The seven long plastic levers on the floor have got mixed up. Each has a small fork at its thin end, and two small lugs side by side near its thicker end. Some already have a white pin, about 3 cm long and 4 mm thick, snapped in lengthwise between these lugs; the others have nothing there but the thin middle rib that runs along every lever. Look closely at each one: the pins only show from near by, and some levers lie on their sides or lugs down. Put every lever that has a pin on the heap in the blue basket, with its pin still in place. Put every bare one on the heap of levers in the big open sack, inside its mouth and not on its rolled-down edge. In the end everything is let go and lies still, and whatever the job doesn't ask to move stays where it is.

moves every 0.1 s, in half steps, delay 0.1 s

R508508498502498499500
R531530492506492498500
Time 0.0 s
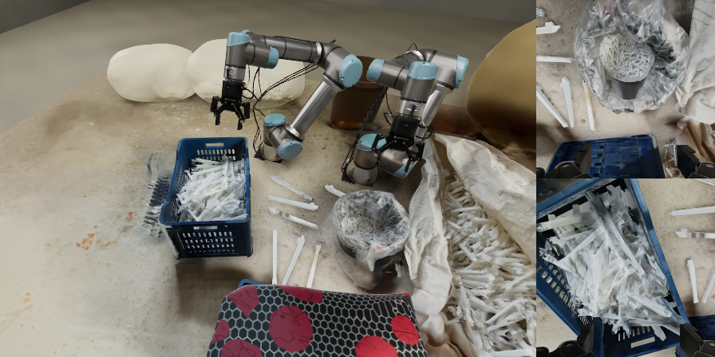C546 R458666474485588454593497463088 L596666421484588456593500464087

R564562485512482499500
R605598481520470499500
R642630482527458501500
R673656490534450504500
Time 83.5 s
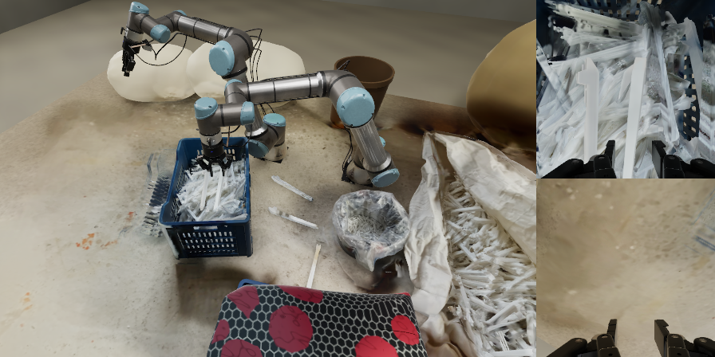C546 R318671595454587484548510413042 L446707456500600500600500507042

hold
L519492510500496500500
L564468531500486500500
L627440560500472500500
L694422586500458500500
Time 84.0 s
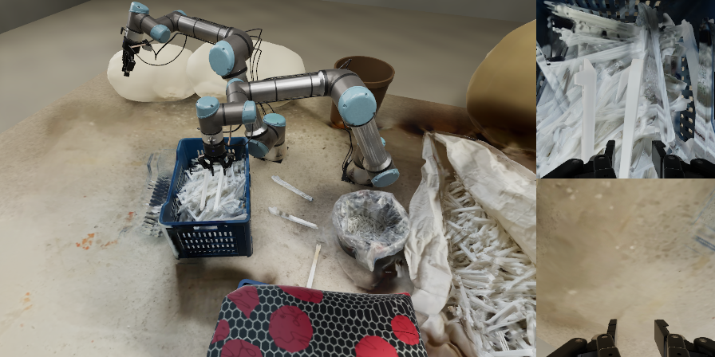C546 R318671595454587484548510413042 L449706458500600500600500509042

L742422598500450500500
L701442580500458500500
L698460571500460500500
L659478554500470500500
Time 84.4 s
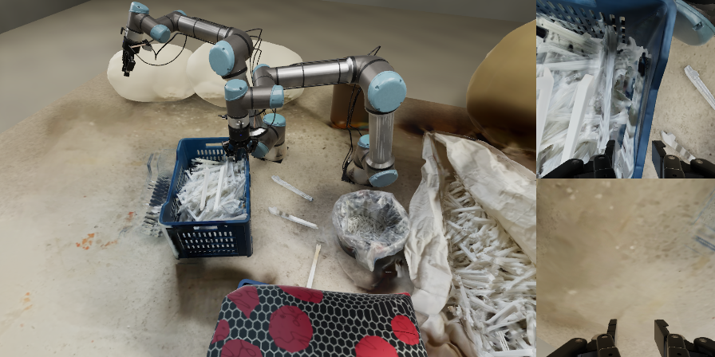C546 R318671595454587484548510413042 L473696468500600500597500526042

L613488537499478498500
L572496523499486498500
L538498511499492498500
L520500505
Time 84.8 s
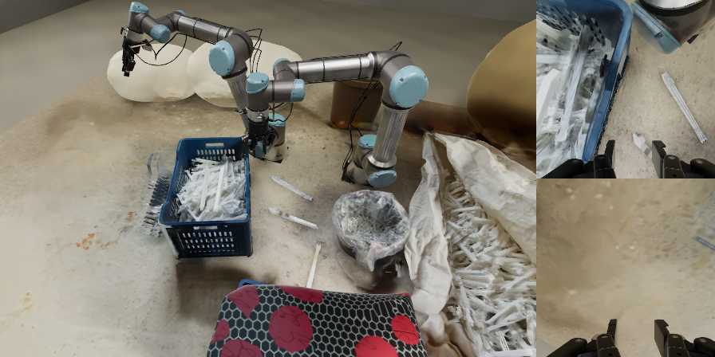C546 R318671595454587484548510413042 L488694473500600500593500536042

L509500502
L504500501
hold
hold
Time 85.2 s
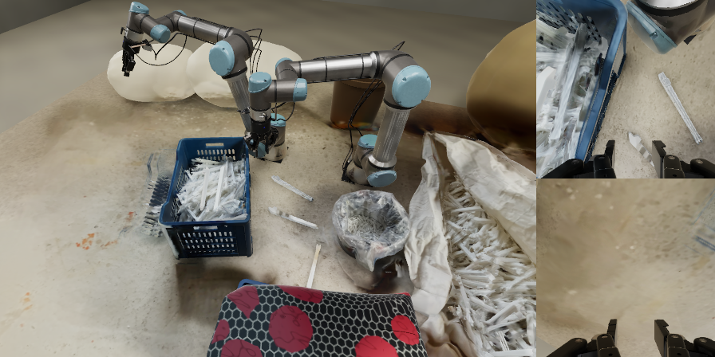C546 R318671595454587484548510413042 L490694474500600500593500537042

hold
L501510504500498500500
L507538513501492502500
L519578524501482502500
L535622538501470502500
L557664551500460500500
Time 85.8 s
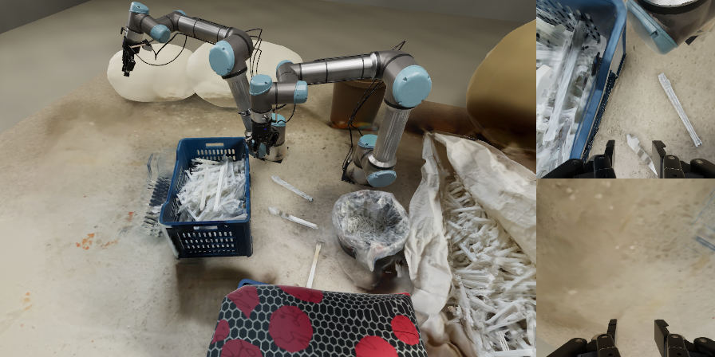C546 R318671595454587484548510413042 L491698475500600500592500540042

L582698561500450500500
L608718567500444500500
L590670551500456500500
L606670549500454500500
